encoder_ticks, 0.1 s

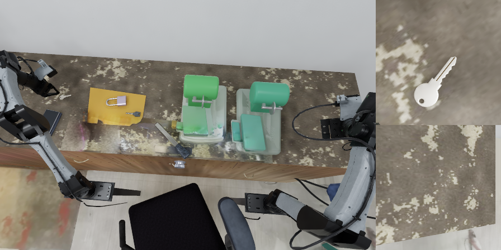R joints -21 76 93 -73 16 -32, 268 -554 313, 40 -44 -80, 0 -88 48, 98. L joints 34 146 148 -85 16 66, 446 648 104, 24 -17 -96, -55 -84 1, 67. Camera 5 -41 950, 34 2 -94, 7 -100 0
1804,2916,3104,1218,2225,1681,98,2439,3714,3730,1079,2229,2804,67

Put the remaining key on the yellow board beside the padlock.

1804,2916,3104,1218,2225,1681,98,2437,3745,3755,1068,2188,2795,67
